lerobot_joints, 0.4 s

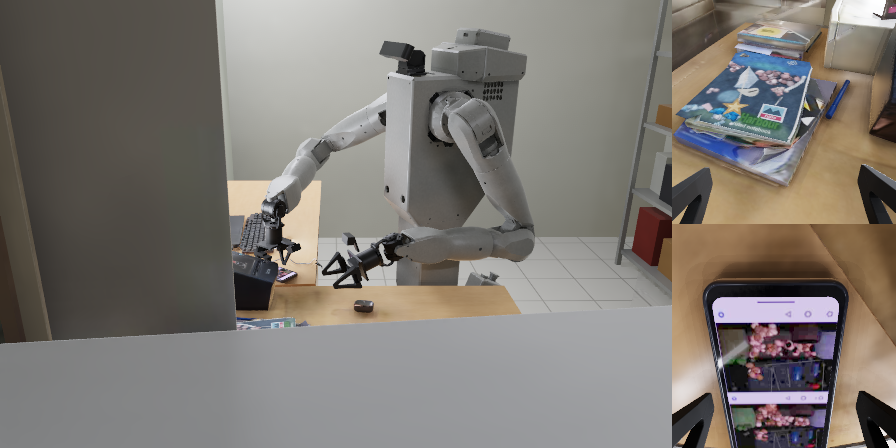R joints -50 -41 77 94 27 -21 77, 528 -115 35, 1 1 -100, 85 53 1, 89. L joints -30 4 3 -126 3 26 0, 453 254 141, 94 2 -33, 1 -100 -2, 89. Camera 961 1703 867, -32 -88 -34, -94 34 0
{"right_j1.pos": -50.0, "right_j2.pos": -40.8, "right_j3.pos": 77.0, "right_j4.pos": 94.4, "right_j5.pos": 26.9, "right_j6.pos": -21.3, "right_j7.pos": 77.1, "right_grip.pos": 99, "left_j1.pos": -30.0, "left_j2.pos": 3.6, "left_j3.pos": 3.3, "left_j4.pos": -126.5, "left_j5.pos": 3.3, "left_j6.pos": 26.0, "left_j7.pos": 0.3, "left_grip.pos": 99}

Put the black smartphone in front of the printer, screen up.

{"right_j1.pos": -49.2, "right_j2.pos": -40.2, "right_j3.pos": 77.4, "right_j4.pos": 93.0, "right_j5.pos": 26.9, "right_j6.pos": -20.8, "right_j7.pos": 76.1, "right_grip.pos": 99, "left_j1.pos": -30.0, "left_j2.pos": 3.5, "left_j3.pos": 3.3, "left_j4.pos": -126.1, "left_j5.pos": 3.3, "left_j6.pos": 25.6, "left_j7.pos": 0.3, "left_grip.pos": 99}
